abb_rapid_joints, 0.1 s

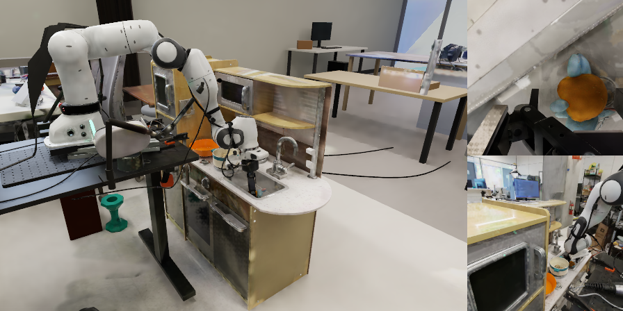R joints -19 81 -11 -78 0 163 14, 564 -338 22, 0 -19 -98, 56 81 -15, 76. Camera -154 -1280 718, 50 77 -40, 84 -55 0
MoveAbsJ [-19.0,81.3,-11.0,-77.8,0.2,163.3,13.9], vmax, fine, tool0;
g_MoveTo 75.9;

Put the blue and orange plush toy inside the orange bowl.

MoveAbsJ [-19.2,81.3,-10.8,-77.5,0.2,162.4,13.8], vmax, fine, tool0;
g_MoveTo 76.1;
